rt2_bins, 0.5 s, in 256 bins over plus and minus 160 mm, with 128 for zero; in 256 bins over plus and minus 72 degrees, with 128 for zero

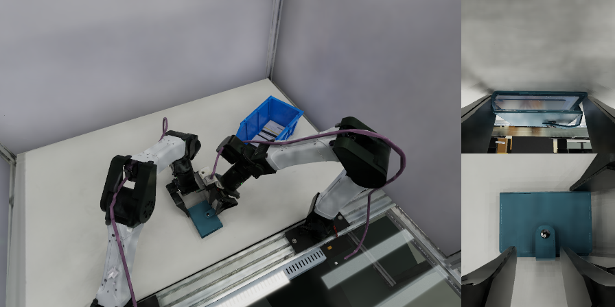R 183 -32 75, -9 80 -59, 100 10 -2, 41. L 236 7 12, -32 -3 -95, 10 -100 0, 79. Camera -178 82 815, 56 -26 -79, -43 -90 0

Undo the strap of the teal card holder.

0 132 135 104 128 128 129 139 128 129 128 128 128 128 69
